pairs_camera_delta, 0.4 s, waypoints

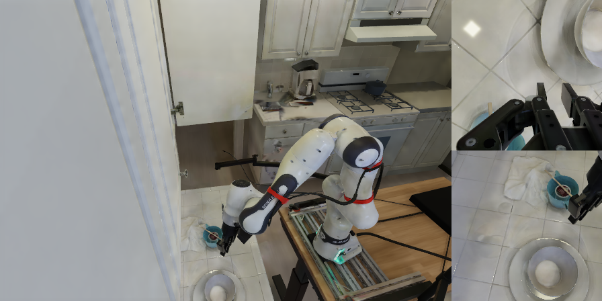R -4 435 1035, -19 91 38, -55 22 -80, 24. Camera 1082, 0 -80 -60

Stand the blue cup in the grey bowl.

position x=-28 y=-77 z=+123 rotation rx=+2.8 ry=+1.2 rz=-3.4 grip=-1
